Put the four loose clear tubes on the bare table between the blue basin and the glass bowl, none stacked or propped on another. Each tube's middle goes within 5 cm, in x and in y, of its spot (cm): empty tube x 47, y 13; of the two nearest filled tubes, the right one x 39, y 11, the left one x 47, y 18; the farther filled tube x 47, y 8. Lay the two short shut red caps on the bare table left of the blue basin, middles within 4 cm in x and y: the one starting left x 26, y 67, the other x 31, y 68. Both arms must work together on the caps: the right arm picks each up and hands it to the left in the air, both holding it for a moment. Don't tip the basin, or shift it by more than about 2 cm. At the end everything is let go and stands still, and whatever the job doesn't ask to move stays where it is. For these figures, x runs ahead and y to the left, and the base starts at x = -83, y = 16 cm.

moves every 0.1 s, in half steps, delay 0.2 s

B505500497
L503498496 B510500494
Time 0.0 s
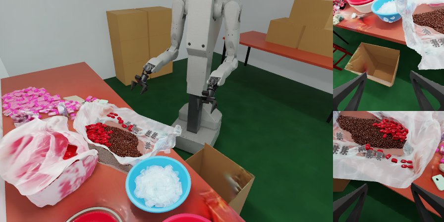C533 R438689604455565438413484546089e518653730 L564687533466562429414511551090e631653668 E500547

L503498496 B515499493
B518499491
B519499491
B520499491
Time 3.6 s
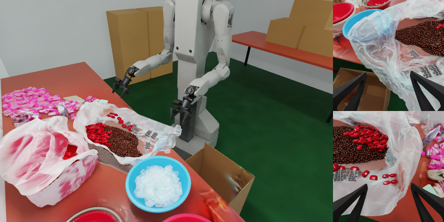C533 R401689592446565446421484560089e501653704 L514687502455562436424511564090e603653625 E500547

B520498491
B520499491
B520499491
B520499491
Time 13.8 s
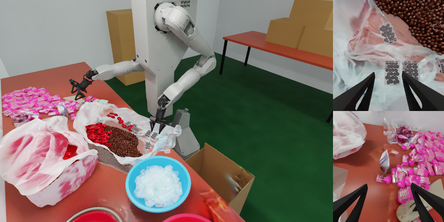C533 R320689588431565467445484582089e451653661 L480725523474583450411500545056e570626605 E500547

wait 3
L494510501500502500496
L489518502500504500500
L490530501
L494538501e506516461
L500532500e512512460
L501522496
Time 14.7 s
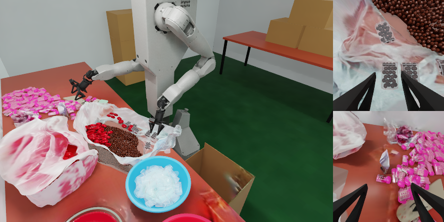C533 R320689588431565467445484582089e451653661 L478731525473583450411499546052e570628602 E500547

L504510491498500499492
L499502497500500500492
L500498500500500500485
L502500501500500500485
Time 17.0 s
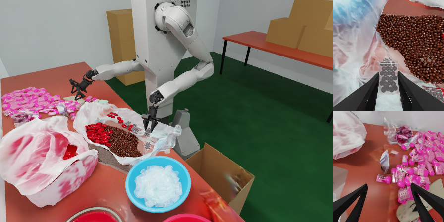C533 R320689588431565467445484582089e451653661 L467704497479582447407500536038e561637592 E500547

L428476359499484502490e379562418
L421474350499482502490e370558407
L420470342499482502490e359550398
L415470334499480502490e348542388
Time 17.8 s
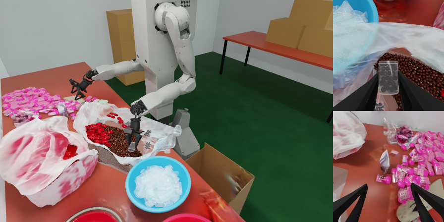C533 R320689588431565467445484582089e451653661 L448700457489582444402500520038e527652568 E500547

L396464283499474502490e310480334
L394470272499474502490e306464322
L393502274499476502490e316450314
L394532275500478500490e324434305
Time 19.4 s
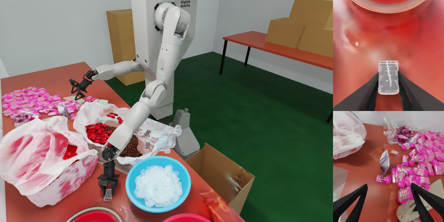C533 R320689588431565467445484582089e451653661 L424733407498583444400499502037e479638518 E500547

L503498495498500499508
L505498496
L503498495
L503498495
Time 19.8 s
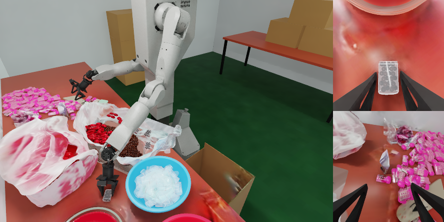C533 R320689588431565467445484582089e451653661 L424733406498582443400499502048e478637517 E500547

L503498495
hold
hold
hold
hold
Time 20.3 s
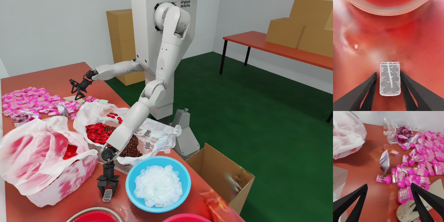C533 R320689588431565467445484582089e451653661 L424733406498582443400499502048e478637517 E500547

L500484500
L500468500
L499442502
L497428508
L500408519
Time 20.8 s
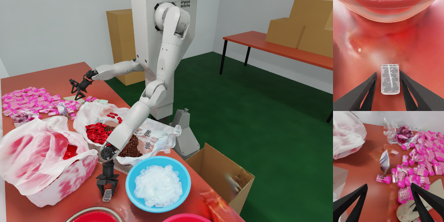C533 R320689588431565467445484582089e451653661 L424724404499582442400501503048e481640521 E500547

L502392526
L511392555501504503500
L520402583501510503500
L537444622503516502505e560544623
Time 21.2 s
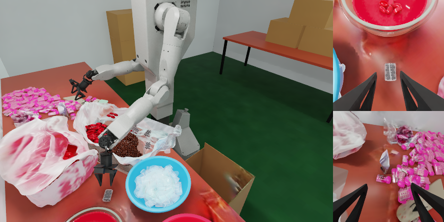C533 R320689588431565467445484582089e451653661 L425704407498581442400500503048e486645530 E500547

L549478644504520501505e578542633
L556508659504522498507e601536634
L560518664504522498505e622528628
L560520671501524498506e638518625
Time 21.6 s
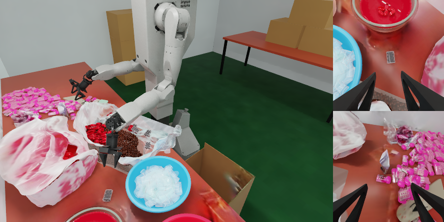C533 R320689588431565467445484582089e451653661 L431696427491582443401499513053e497651547 E500547

L566520680501526498500e654506623
L569524694503528499505e670494624
L573526706503530499500e685482622
L578526719503532499500e698466621
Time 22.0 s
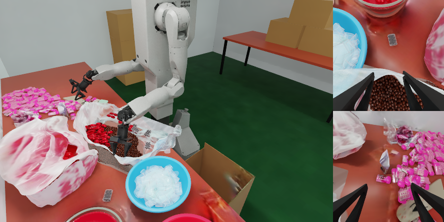C533 R320689588431565467445484582089e451653661 L438698448486581444403500524059e514653562 E500547

L582524729503534499500e709452616
L588524737503534499500e719436611
L593524748503536499500e724420607
L595524759504538501500e725404602
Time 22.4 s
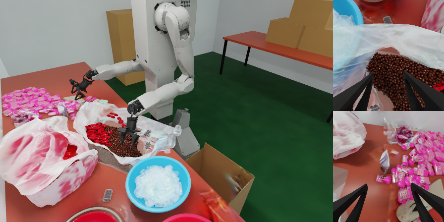C533 R320689588431565467445484582089e451653661 L446701472479581446407500537061e536650576 E500547

L598526770504540501500e725390598
L601534775504540501500e718378591
L604542782504542501500e710370581
L598564766506536499500e679378570
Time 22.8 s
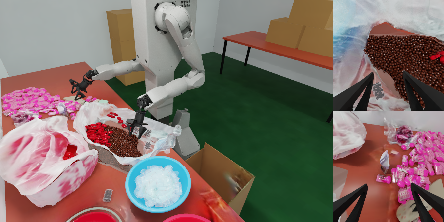C533 R320689588431565467445484582089e451653661 L452704492473581448411500546061e553644583 E500547

L594586746506532499500e649392557
L578600698506524499500e605420538
L562606642504516498500e562452519
L546586569504506493500
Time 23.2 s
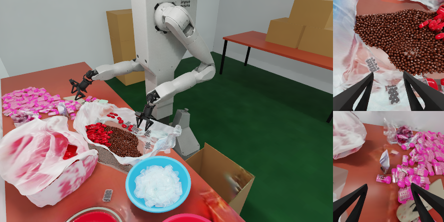C533 R320689588431565467445484582089e451653661 L460712521464580453419498558061e570634590 E500547

L514542497
L486500474495498504500
L491498489
hold
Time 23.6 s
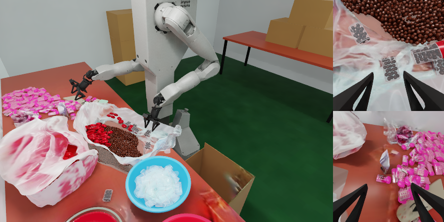C533 R320689588431565467445484582089e451653661 L466725531465583456420499561061e575630592 E500547

L503502499
hold
hold
hold
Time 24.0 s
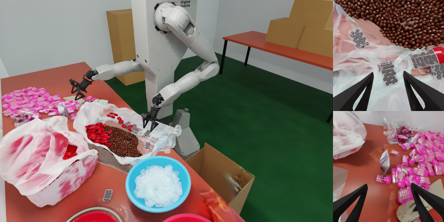C533 R320689588431565467445484582089e451653661 L465725531465582456420499561061e574630592 E500547

hold
L498510499500494500500
L496520499500490500500
L493532503500492500500
L488534504
L492528502
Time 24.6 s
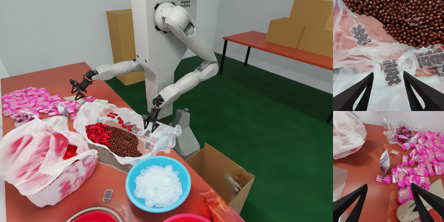C533 R320689588431565467445484582089e451653661 L466729531467583454418500557061e572631592 E500547

L494522501
L494510501500500500492
L494502498499500502492
L496498499499500502485
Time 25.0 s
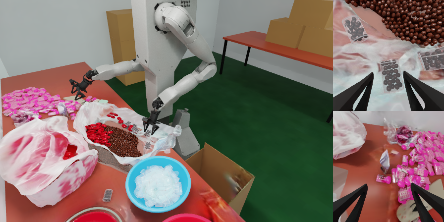C533 R320689588431565467445484582089e451653661 L466734530468583454418500557055e570633592 E500547

L494498501502500501485
L496498502502500501485
L496498502500500500485
L497498501500500500492
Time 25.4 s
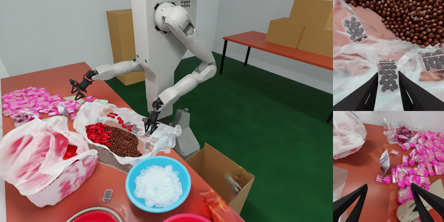C533 R320689588431565467445484582089e451653661 L466733530467582453418500557039e570633592 E500547

L497498501500500500485
L497500501500500500492
L498500499500500500492
L499498502500500500492
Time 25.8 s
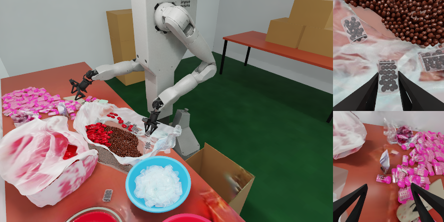C533 R320689588431565467445484582089e451653661 L466733530467582453418500557038e570633592 E500547

L501500503
L502500501
hold
L502484501
L502468501
L498440496
L501424496
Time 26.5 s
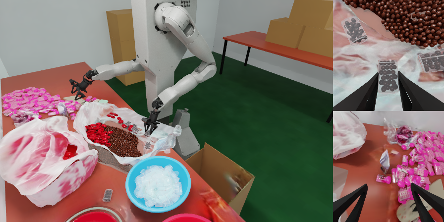C533 R320689588431565467445484582089e451653661 L465730530467582453418500557038e571632593 E500547

L489408469500498500490
L478402447
L463414406498494503490
L444424384497494505490
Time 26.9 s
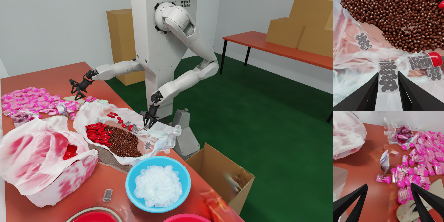C533 R320689588431565467445484582089e451653661 L463713524469583454417500556038e570633592 E500547

L435444369498494503490
L432460367
L432468367498496503490
L435472366499494502490
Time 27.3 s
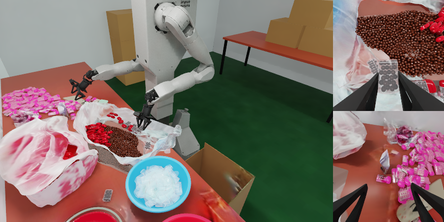C533 R320689588431565467445484582089e451653661 L454704503469583453416499554038e562640585 E500547

L437472363497494501490
L435470359496494502490e417538393
L431468354496496502490e419530380
L434466346497496501490e417522376
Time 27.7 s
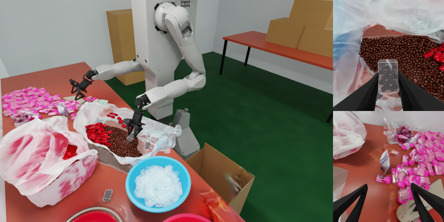C533 R320689588431565467445484582089e451653661 L443701481471583452414499550038e546648570 E500547

L434468342497494501490e411514374
L431476342499494502490e408506370
L434506346497494501490e416496370
L440532348497494501490e420486371
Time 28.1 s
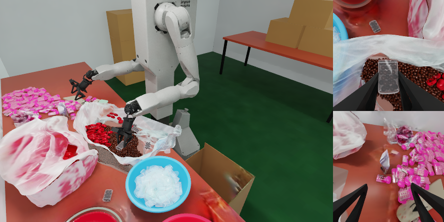C533 R320689588431565467445484582089e451653661 L432698457472583452413499549038e532652551 E500547

L454568377e438482390
L466592410e452482413
L487596451
L504590479
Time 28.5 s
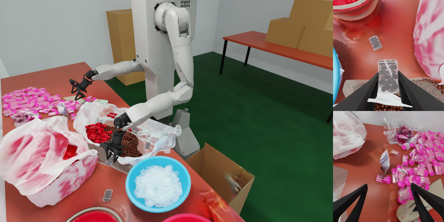C533 R320689588431565467445484582089e451653661 L422710436472582450411498546037e521650534 E500547

L505580496
L499568497
L500550493
L496538492
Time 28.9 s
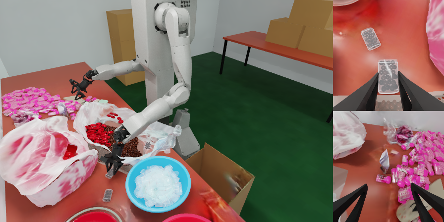C533 R320689588431565467445484582089e451653661 L424728434474583451411500546037e516649528 E500547

L493524496
L495518497
L497508498499500502514
L498502499500500500511
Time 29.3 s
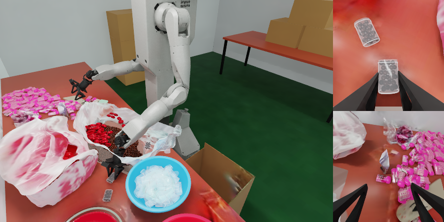C533 R320689588431565467445484582089e451653661 L423733433474583450411499546038e514649527 E500547

L498498499500500500508
hold
hold
hold
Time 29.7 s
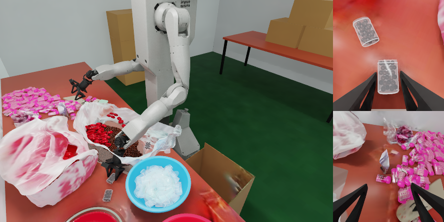C533 R320689588431565467445484582089e451653661 L422733433473582450411499546048e514649527 E500547

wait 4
L500484500
L500466500
L500438500
L504418498
L511396509500498500500
L517382518500494500500
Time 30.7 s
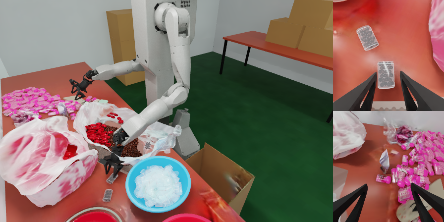C533 R320689588431565467445484582089e451653661 L422720434474583450411500546048e517649530 E500547

L536388547499490502505
L548408584501486503505
L570462620503484502507
L578502640506484502505
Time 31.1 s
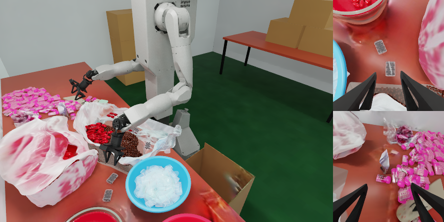C533 R320689588431565467445484582089e451653661 L428697438477580445408500539052e523651539 E500547

L590528643506484499507
L596532637503482499500
L599532634503480499500e558480655
L601532638501480498500e554470662
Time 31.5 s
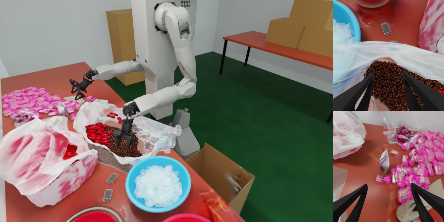C533 R320689588431565467445484582089e451653661 L442700462482582446404499529059e533652563 E500547

L598542646503478499500e551458663
L603552646504478501500e556448652
L590570629503482499500e550450621
L578586611503484499500e541456591
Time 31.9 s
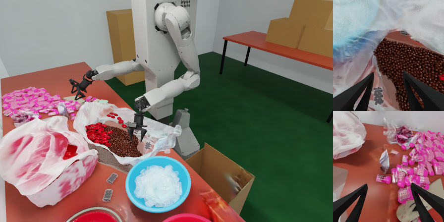C533 R320689588431565467445484582089e451653661 L458705483490582443401499517059e542647586 E500547

L549588571504492498500
L525582531
L503550499
L498532492
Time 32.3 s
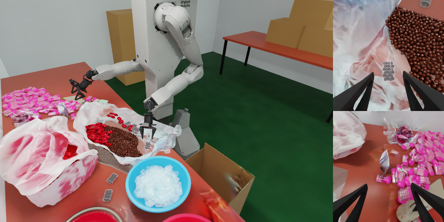C533 R320689588431565467445484582089e451653661 L469723500494583445401500510059e547641599 E500547

L499514494
L501504496e508502488
Le509500489
L505500496
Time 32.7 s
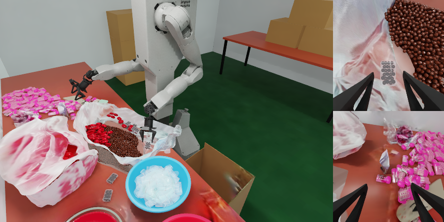C533 R320689588431565467445484582089e451653661 L468725499494582444400499510059e547642597 E500547

hold
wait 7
L497508501
L496518502
L497530505
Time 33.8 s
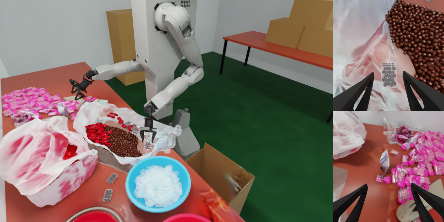C533 R320689588431565467445484582089e451653661 L469726498494582443400500510059e548642596 E500547

L494534501
L497528498
L498520496e504506479
L498508496500500500492e507504483
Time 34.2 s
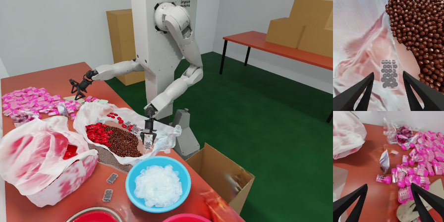C533 R320689588431565467445484582089e451653661 L469733499494583444400500510059e547643594 E500547

L499500494500500500492
L498496496500500500485
L498498499500500500485
L498498499500500500485
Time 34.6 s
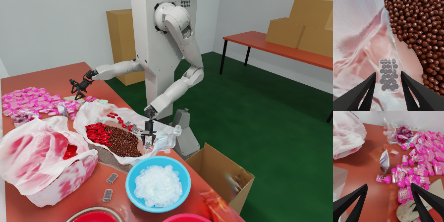C533 R320689588431565467445484582089e451653661 L468734499494583444401500510046e548643593 E500547

L498498499500500500485
L498498499500500500492
L500500500500500500492
L500500500500500500492
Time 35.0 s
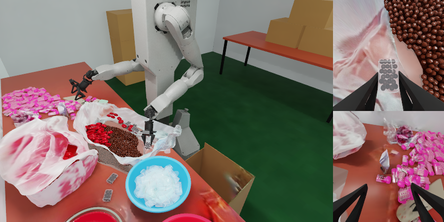C533 R320689588431565467445484582089e451653661 L468734499494582444401500510038e548643593 E500547

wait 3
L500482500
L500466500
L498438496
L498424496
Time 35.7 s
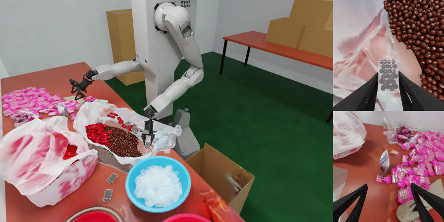C533 R320689588431565467445484582089e451653661 L467729498494582444401500510038e548643594 E500547

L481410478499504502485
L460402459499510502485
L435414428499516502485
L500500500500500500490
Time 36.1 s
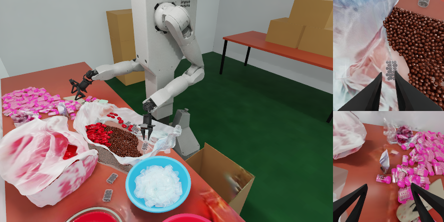C533 R320689588431565467445484582089e451653661 L465715496493583445401500513016e549643594 E500547

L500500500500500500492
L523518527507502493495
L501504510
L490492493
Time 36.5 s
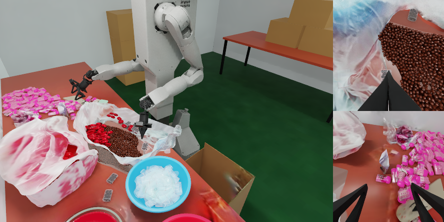C533 R320689588431565467445484582089e451653661 L463713494493584447401501516000e547644591 E500547

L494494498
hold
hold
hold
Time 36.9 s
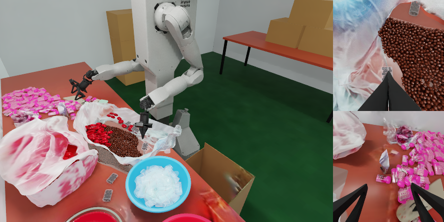C533 R320689588431565467445484582089e451653661 L462711493492584446401500516000e547644591 E500547

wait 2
L502510501499500502530
L502522504499498502530
L503538509499496502540
L506552516500496500534e486498515
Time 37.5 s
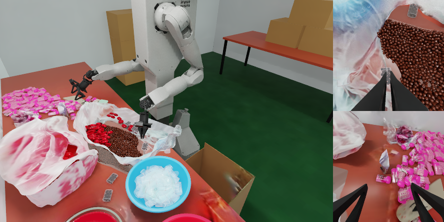C533 R320689588431565467445484582089e451653661 L461712492490583445401499516026e547644591 E500547

L503550517499498502523e486500515
L503546517499496502508
L503534509
L503524507
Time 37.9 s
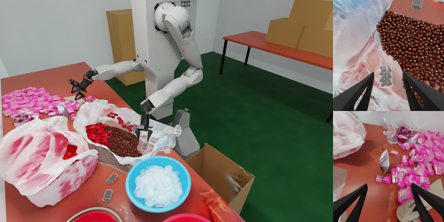C533 R320689588431565467445484582089e451653661 L462722495491582443401499513059e546644592 E500547

L498510503
L497502501
hold
hold
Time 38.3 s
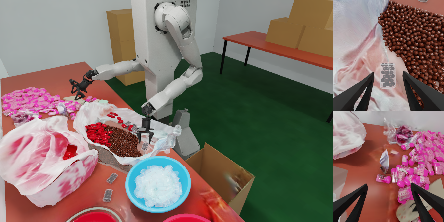C533 R320689588431565467445484582089e451653661 L463725496492582444401499513059e546644593 E500547

hold
L501510503500498500500
L503522507501496498500
L501534506
L501542506
L502534501
